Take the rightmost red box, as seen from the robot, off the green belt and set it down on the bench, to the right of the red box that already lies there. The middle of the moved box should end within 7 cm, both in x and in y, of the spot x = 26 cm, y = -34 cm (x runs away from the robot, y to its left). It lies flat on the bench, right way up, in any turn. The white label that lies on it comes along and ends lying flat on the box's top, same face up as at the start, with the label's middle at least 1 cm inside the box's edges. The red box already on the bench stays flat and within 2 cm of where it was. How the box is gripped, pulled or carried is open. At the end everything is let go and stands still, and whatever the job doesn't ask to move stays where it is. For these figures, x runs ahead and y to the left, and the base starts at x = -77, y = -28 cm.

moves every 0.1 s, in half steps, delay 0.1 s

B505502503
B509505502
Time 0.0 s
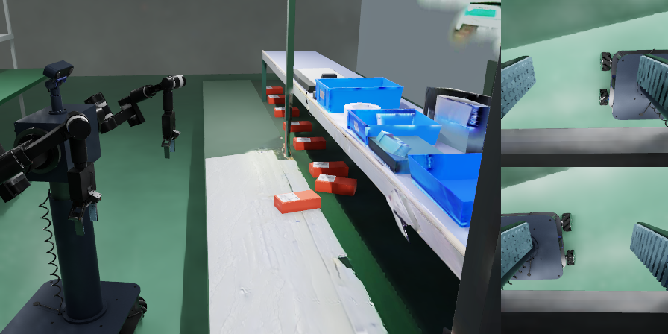C520 R367680595498600502485501401084 L400692807498600501488501401085 E500528

B513507502
B516509502
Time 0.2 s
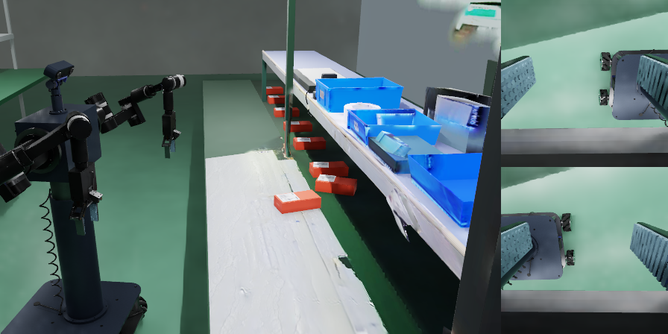C520 R368680595498600502485501401084 L401692807498600501489501401085 E500528

B517509502
B517509502
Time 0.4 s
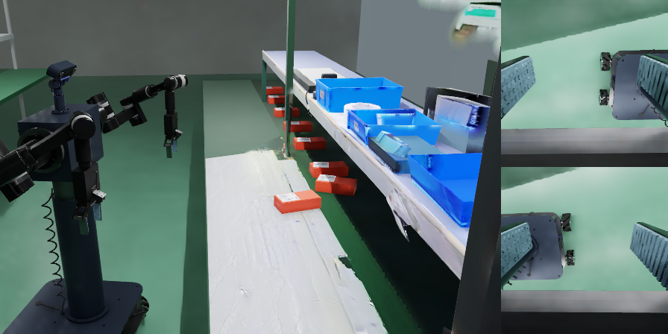C520 R371680596498600502485501401084 L403692808498600501489501401085 E500528

B517509502
B517509501
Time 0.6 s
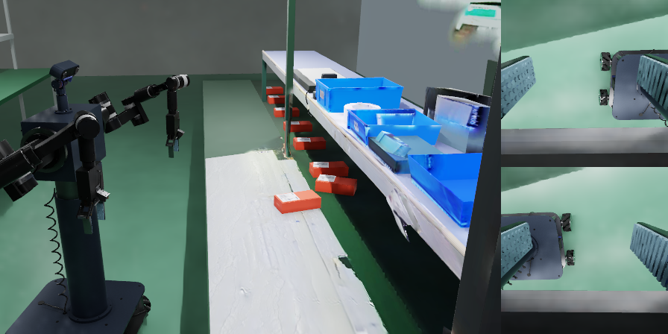C520 R373680597498600502485501401084 L405692809498600501489501401085 E500528

B517509501
B517509502
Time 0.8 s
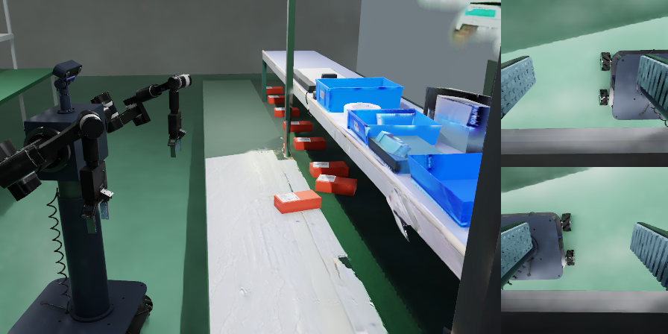C520 R376680598498600502485501401084 L407692810498600501489501401085 E500528

B517509502
B517509502
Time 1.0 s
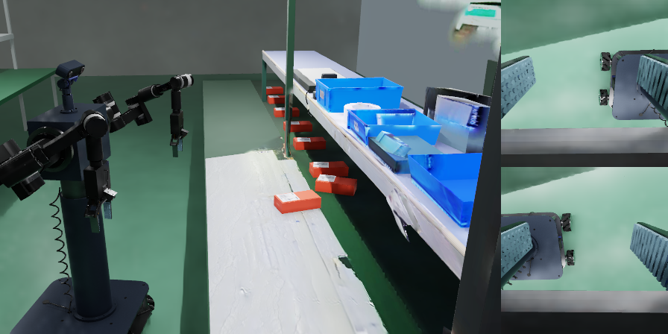C520 R378680599498600502486501401084 L409692811498600501489501401085 E500528

B517509502
B517509502
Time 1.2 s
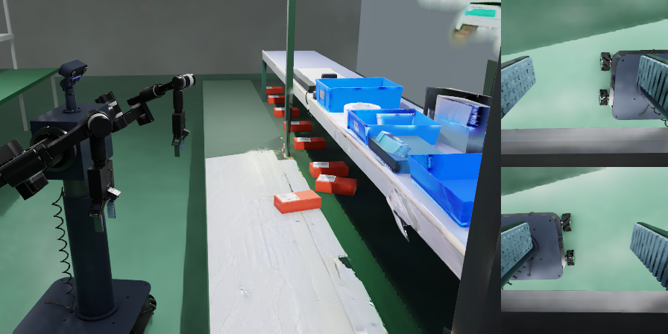C520 R381680600498600502486501401084 L411692812498600501489501401085 E500528

B517509502
B517509502
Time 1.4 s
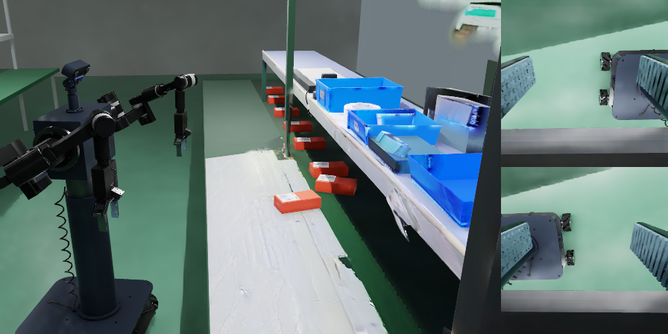C520 R384680601498600502486501401084 L413692813498600501490501401085 E500528

B517510502
B517510502
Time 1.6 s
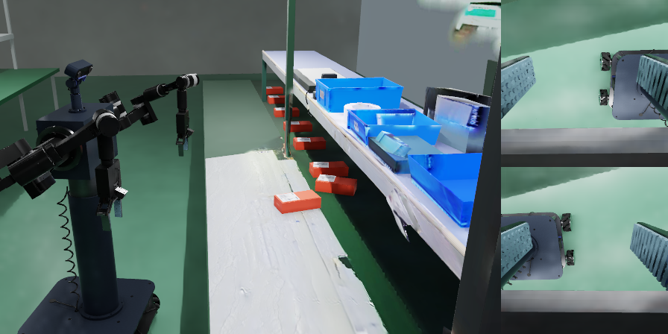C520 R386680602498600502486501401084 L416692815498600501490501401085 E500528

B517510501
B517509501
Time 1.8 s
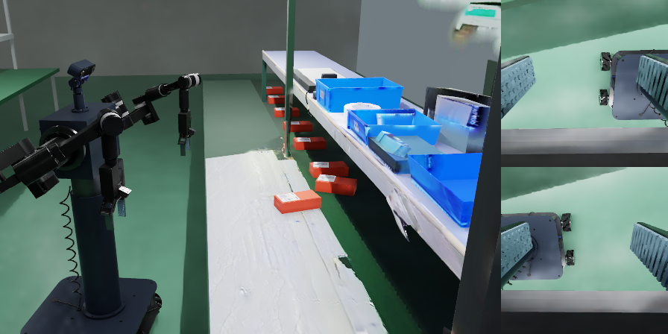C520 R389680603498600502486501401084 L418692816498600501490501401085 E500528

B517509502
B517509502
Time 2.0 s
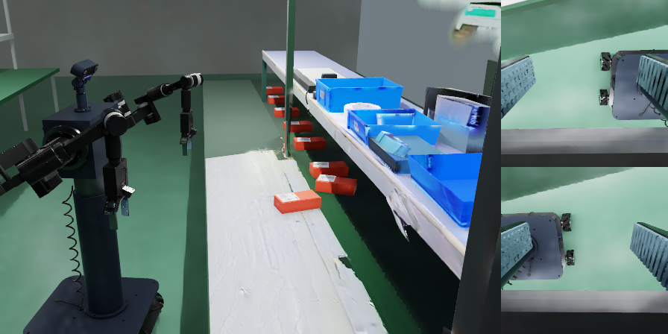C520 R391680604498600502486501401084 L420692817498600501490501400085 E500528

B517509502
B517509502
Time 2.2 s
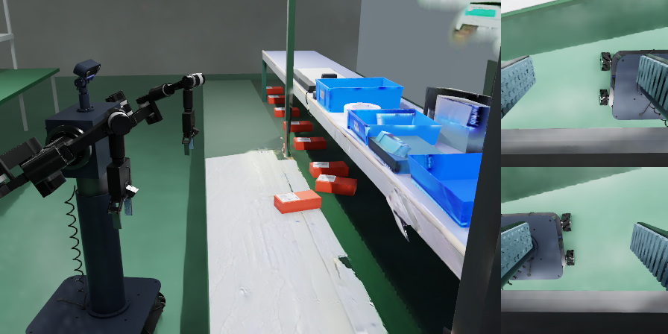C520 R394680605498600502487501401084 L422692818498600501490501400085 E500528

B517509502
B517509502
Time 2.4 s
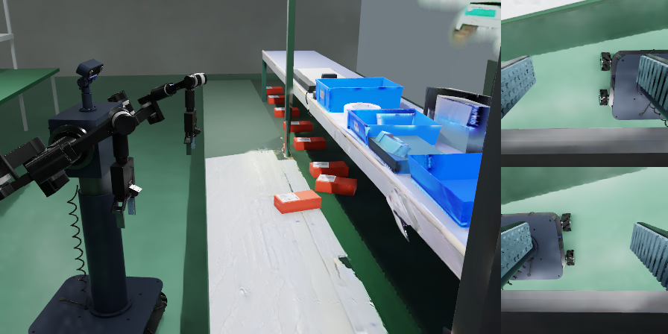C520 R396680606498600502487501401084 L424692819498600501490501400085 E500528

B517509502
B517509502
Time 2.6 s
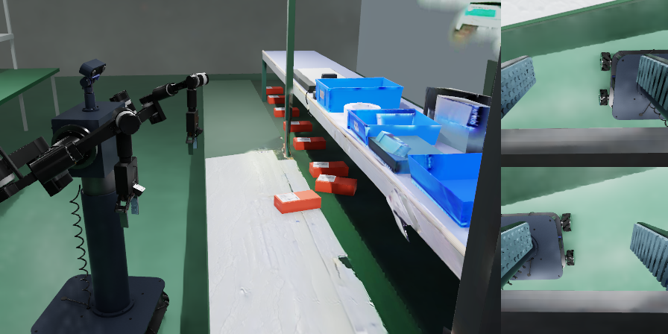C520 R399680607498600502487501401084 L426692820498600501491501400085 E500528

B517509501
B517509501
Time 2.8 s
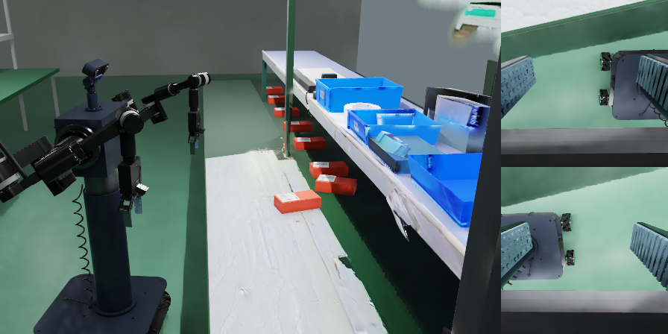C520 R401680608498600502487501401084 L429692821498600501491501400085 E500528

B517509502
B517510502
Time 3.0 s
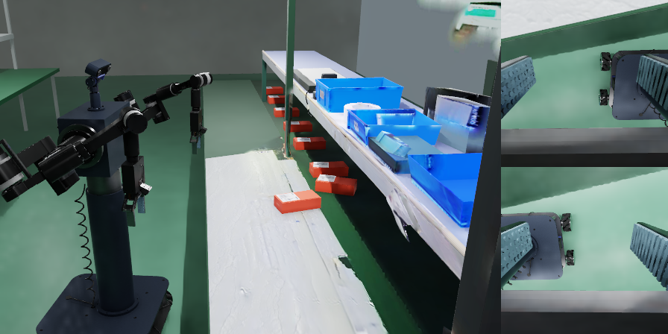C520 R404680609498600502487501401084 L431692822498600501491501400085 E500528

B517510502
B517510502
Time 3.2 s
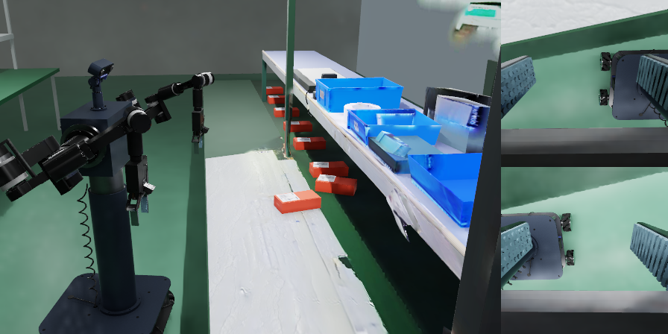C520 R406680610498600502487501401084 L433692823498600501491501400085 E500528

B517509502
B517509501
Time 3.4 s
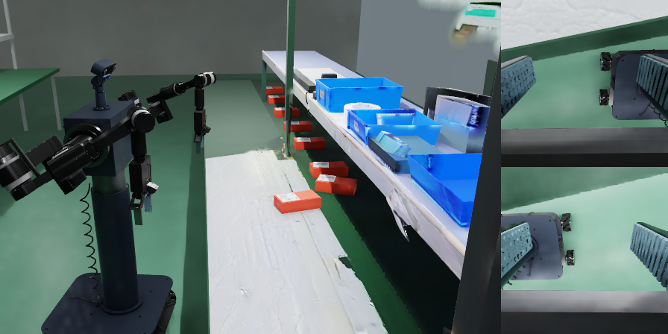C520 R409680612498600502488501401084 L435692825498600501491501400085 E500528

B517509502
B517509502
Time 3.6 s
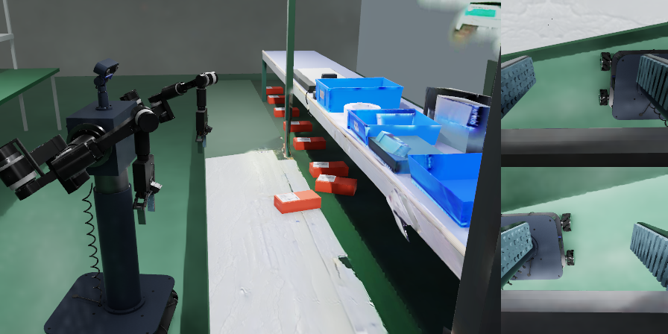C520 R411680613498600502488501401084 L437692826498600501491501400085 E500528

B517509502
B517509502
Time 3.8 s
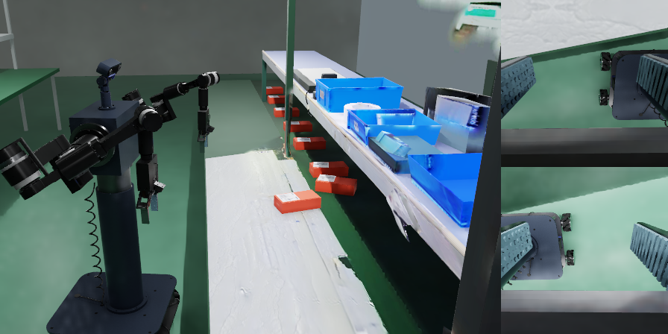C520 R414680614498600502488501401084 L439692827498600501492501400085 E500528

B517509501
B517509501
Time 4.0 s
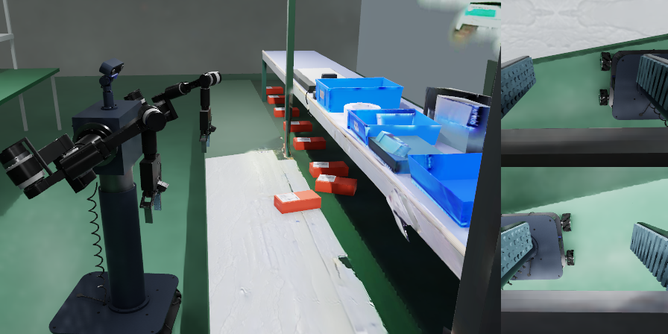C520 R416680615498600502488501401084 L442692828498600501492501400085 E500528

B517509502
B517509502
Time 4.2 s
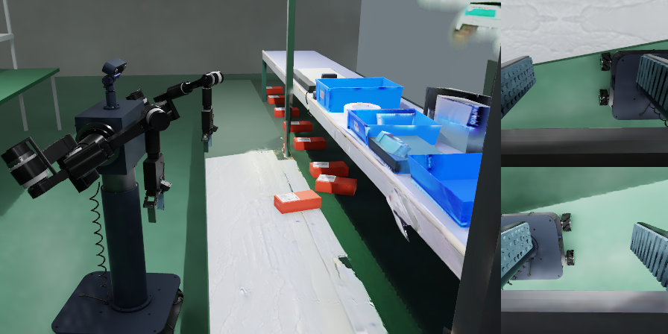C520 R419680616498600502488501401084 L444692829498600501492501400085 E500528

B517509502
B517509502
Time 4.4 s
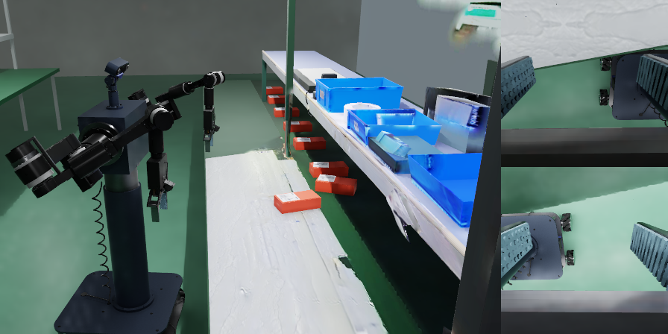C520 R421680617498600502488501401084 L446692830498600501492501400085 E500528

B517509502
B517509502
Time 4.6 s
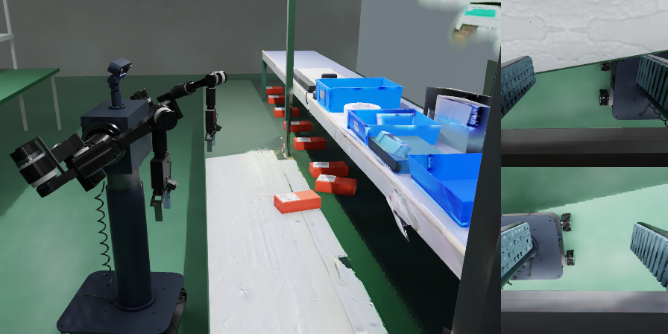C520 R424680618498600502489501401084 L448692831498600501492501400085 E500528

B517509501
B517510501
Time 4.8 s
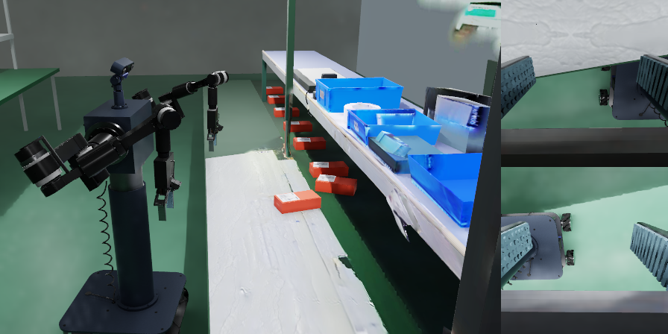C520 R426680619498600502489501401084 L450692832498600501492501400085 E500528

B517510502
B517510502
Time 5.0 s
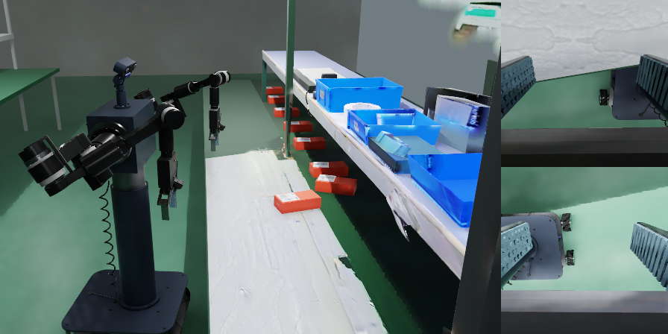C520 R429680620498600502489501401084 L452692834498600501493501400085 E500528

B517509502
B517509502
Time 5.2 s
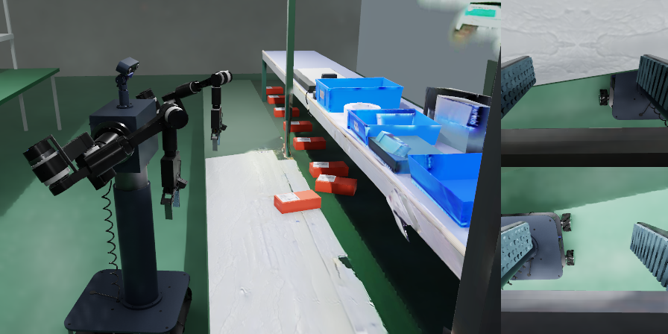C520 R431680622498600502489501401084 L455692835498600501493501400085 E500528

B517509502
B517509502
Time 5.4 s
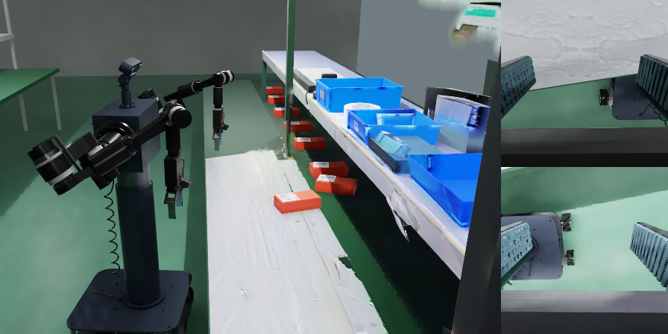C520 R434680623498600502489501401084 L457692836498600501493501400085 E500528

B517509502
B517509502
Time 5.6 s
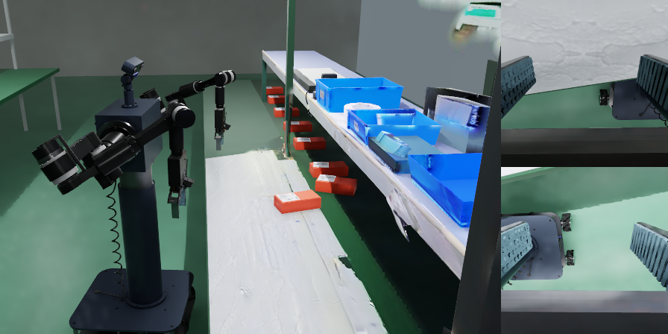C520 R436680624498600502489501401084 L459692837498600501493501400085 E500528

B517509501
B517509501
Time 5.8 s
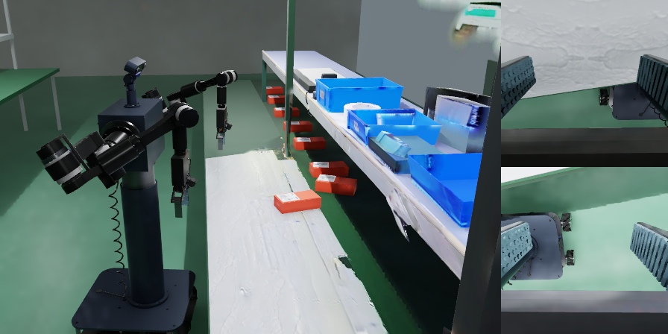C520 R439680625498600502490501401084 L461692838498600501493501400085 E500528

B517509502
B517509502
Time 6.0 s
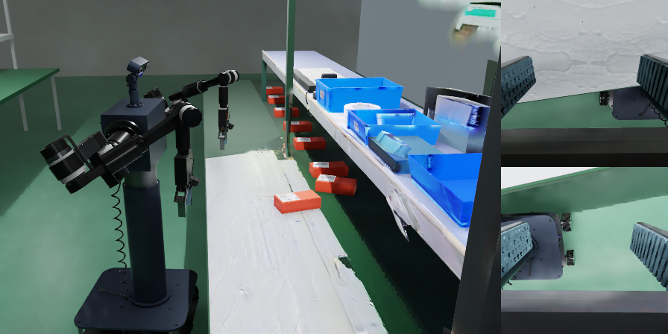C520 R441680626498600502490501401084 L463692839498600501493501400085 E500528

B517509502
B516509502
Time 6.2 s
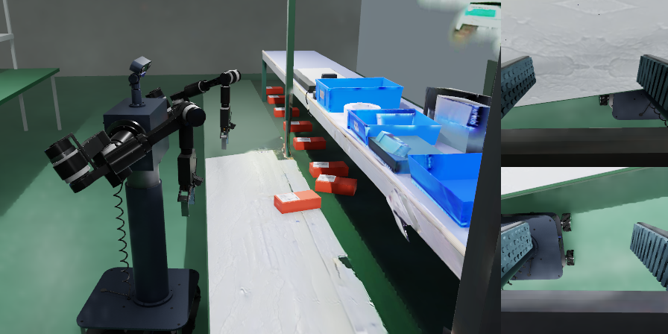C520 R444680627498600502490501401084 L465692841498600501494501400085 E500528

B516509502
B517509502
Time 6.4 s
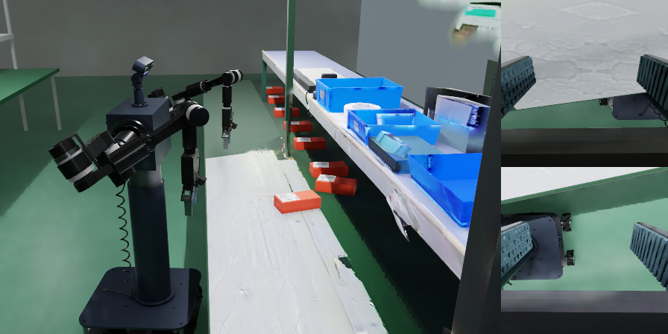C520 R446680628498600502490501401084 L467692842498600501494501400085 E500528

B517509502
B517510502
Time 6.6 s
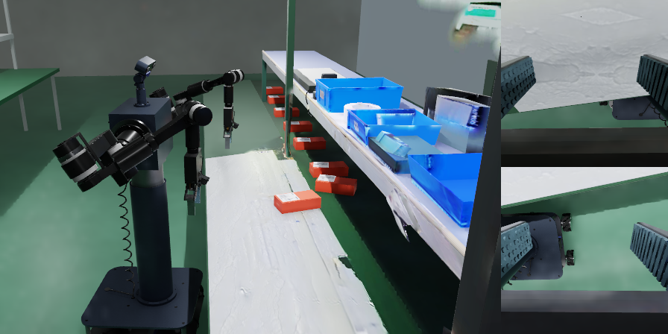C520 R448680629498600502490501400084 L469692843498600501494501400085 E500528

B517510501
B517509501
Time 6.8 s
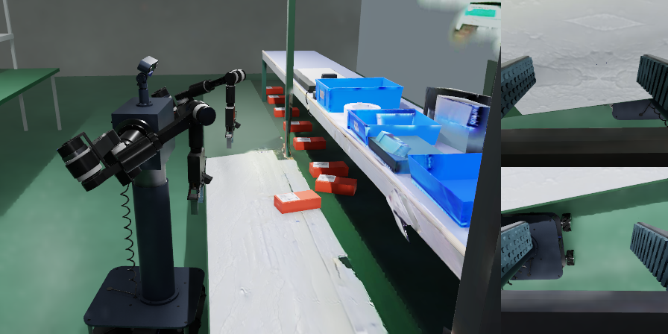C520 R451680631498600502490501400084 L471692844498600501494501400085 E500528

B517509501
B517509502
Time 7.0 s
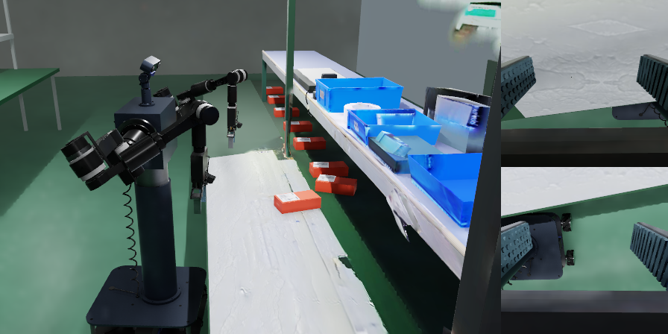C520 R453680632498600502490501400084 L474692845498600501494501400085 E500528

B517509502
B517509502
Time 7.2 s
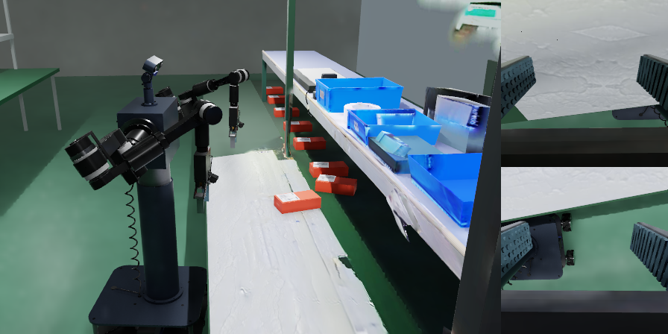C520 R456680633498600502491501400084 L476692846498600501494501400085 E500528

B517509502
B517509502
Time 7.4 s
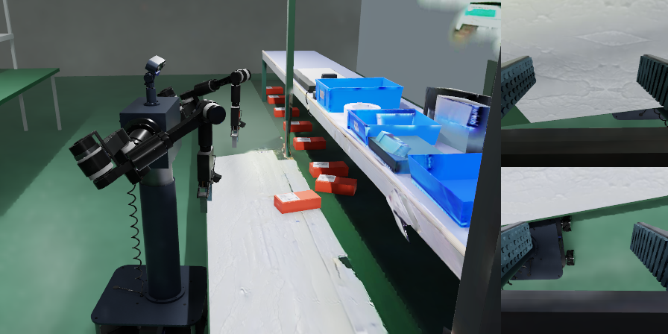C520 R458680634498600502491501400084 L478692848498600501495501400085 E500528

B517509502
B517509502
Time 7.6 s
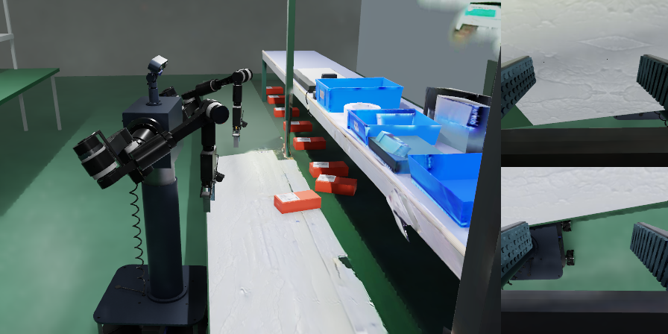C520 R461680635498600502491501400084 L480692849498600501495501400085 E500528

B517509502
B517509502
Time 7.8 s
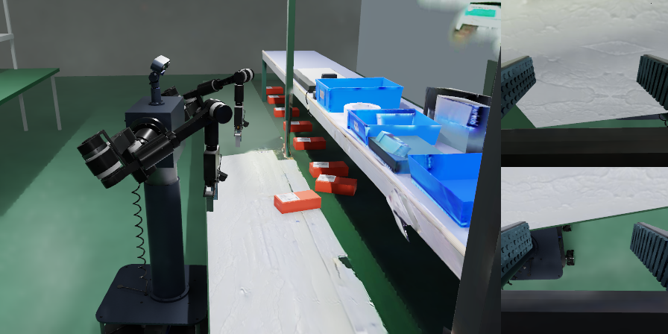C520 R463680636498600502491501400084 L482692850498600501495501400085 E500528

B517509501
B517510502
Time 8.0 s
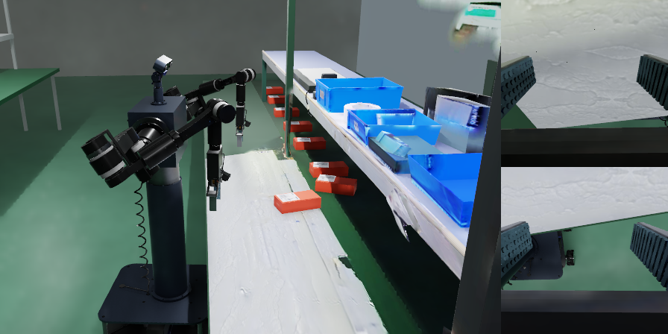C520 R466680637498600502491501400084 L484692851498600501495501400085 E500528

B517510502
B517509502
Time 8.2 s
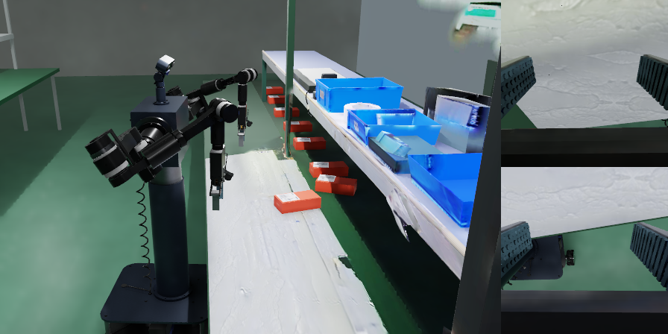C520 R468680639498600502491501400084 L486692852498600501495501400085 E500528

B517509502
B517509501
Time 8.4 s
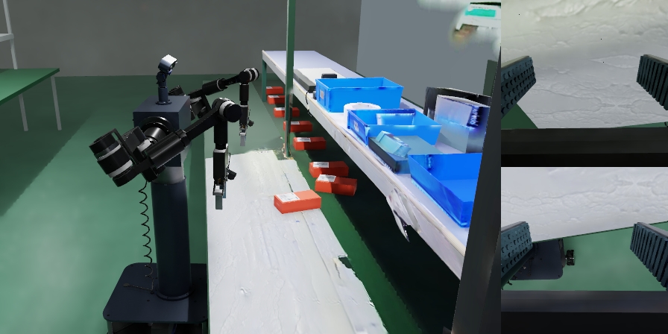C520 R471680640498600502492501400084 L488692854498600501495501400085 E500528

B517509501
B517509502
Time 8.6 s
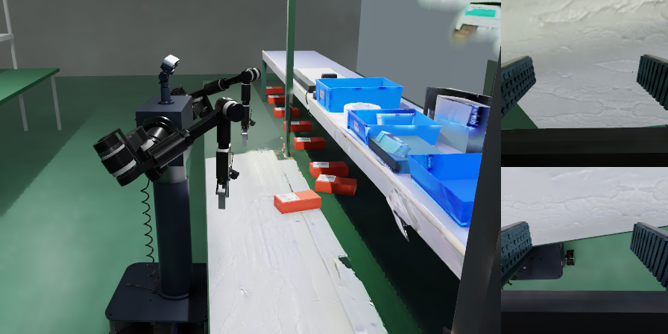C520 R473680641498600502492501400084 L490692855498600501495501400085 E500528

B517509502
B517509502
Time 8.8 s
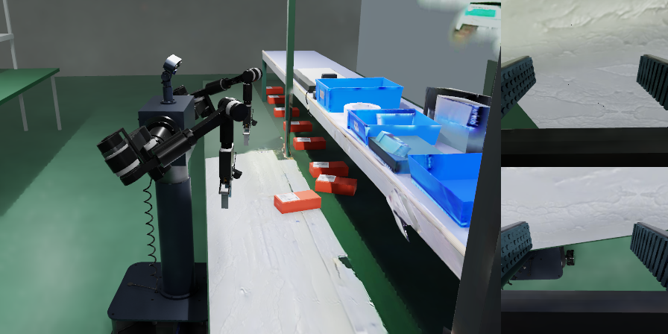C520 R475680642498600502492501400084 L493692856498600501496501400085 E500528

B513507501
B508505501
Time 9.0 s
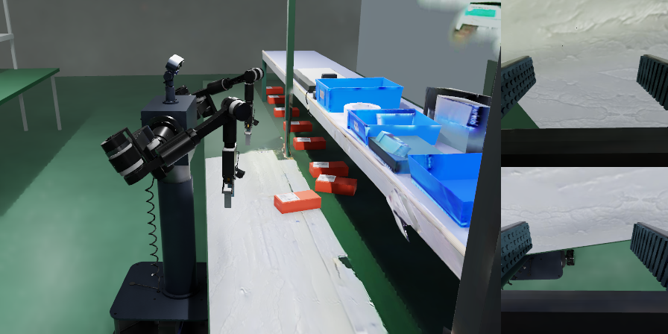C520 R478680643498600502492501400084 L495692857498600501496501400085 E500528

B504503501
hold
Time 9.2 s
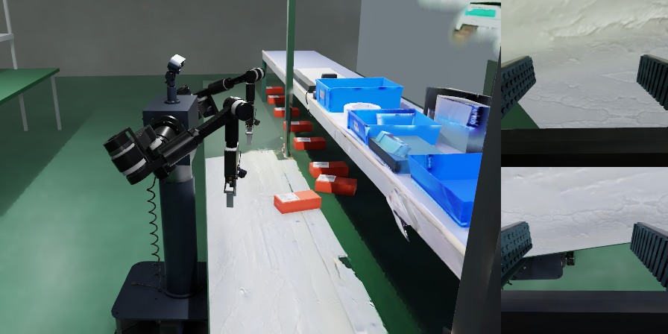C520 R479680644498600502492501400084 L496692858498600501496501400085 E500528

hold
hold
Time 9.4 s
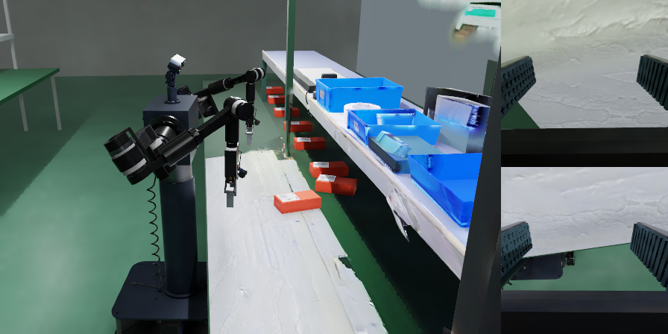C520 R479680644498600502492501400084 L496692858498600501496501400085 E500528

R512500508502500498460 L508498494498500498460
R522500515502500494460 L514496488496500494460
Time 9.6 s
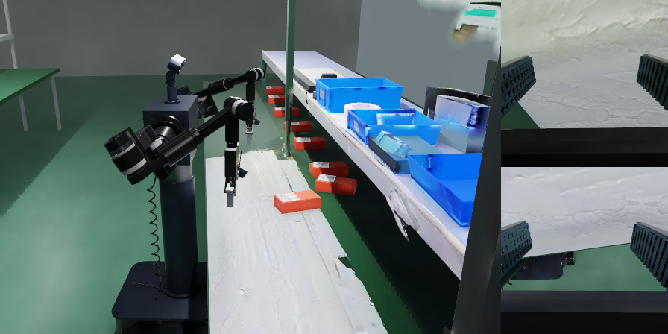C520 R480680644499600502492502400080 L496692858498600500496500400080 E500528

R541500531504500490460 L525496475494500488460
R557500540506500486460 L535496467492500486460
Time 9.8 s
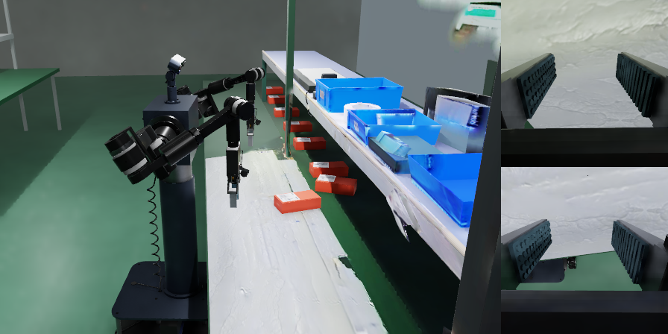C520 R483680647502600503493503400047 L498692856501600499495499400045 E500528

R574500554507500482463 L547494459489500482464
R588502565509502480478 L557492450487500476478
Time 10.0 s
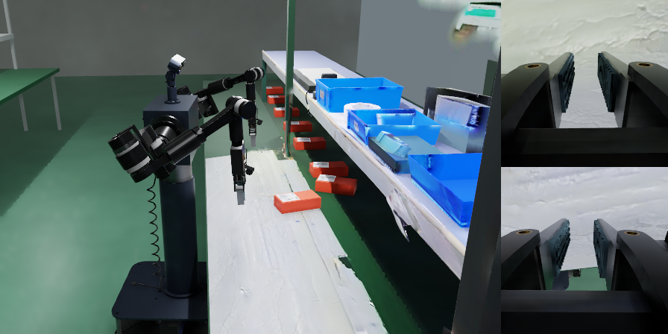C520 R490680652508600506493506400013 L503691852507600495495495400012 E500528

R594506573511500478495 L562494448487500476500
R596508577511500476500 L566496448485500476500
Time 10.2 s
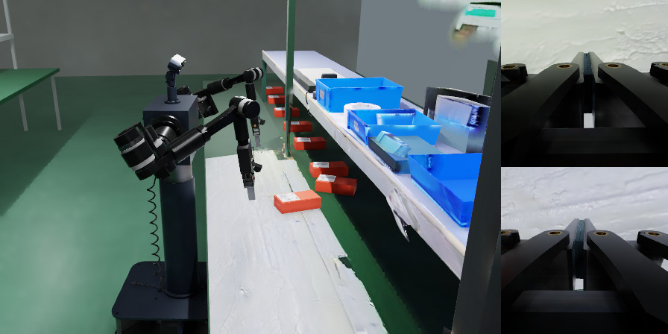C520 R500681660516598510493511401000 L509690846516598490495491401000 E500528

R594508579509500476500 L569498450485500474500
R594510581509500478500 L569500452485500476500
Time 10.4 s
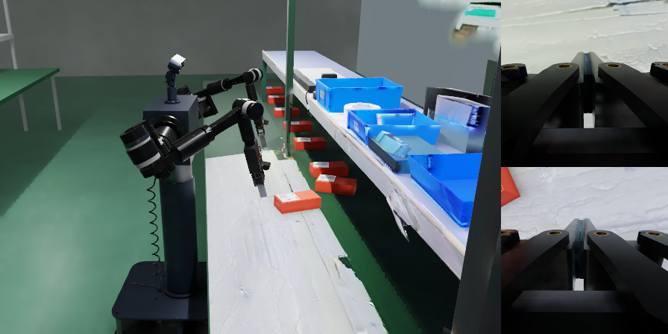C520 R511682668526596514494516401000 L517690840526595484493486401000 E500528

R593514583509500478500 L569502454487500476500
R591516583509500478500 L569502454487500476500
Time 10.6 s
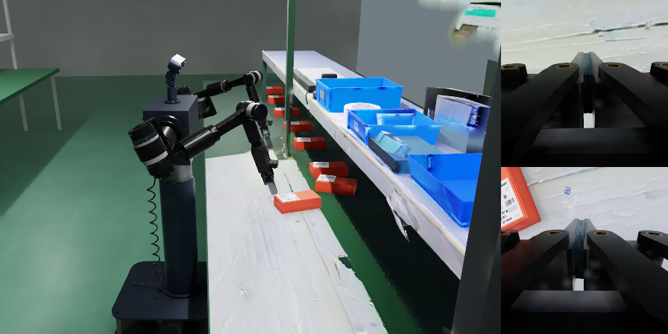C520 R521683677534593517495520402000 L525690835534592479492481402000 E500528

R589516585509500480500 L571504456487500478500
R587518587509500480500 L573506460487500478500
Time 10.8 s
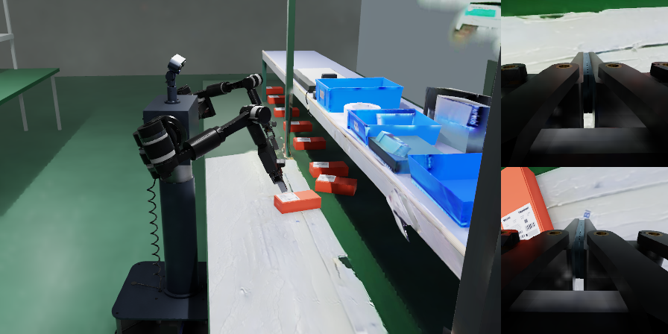C520 R531684686542589520496524403000 L532690830543587475490477403000 E500528

R585520589509500480500 L573510460487500478500
R583522590507500480500 L573512462487500480500
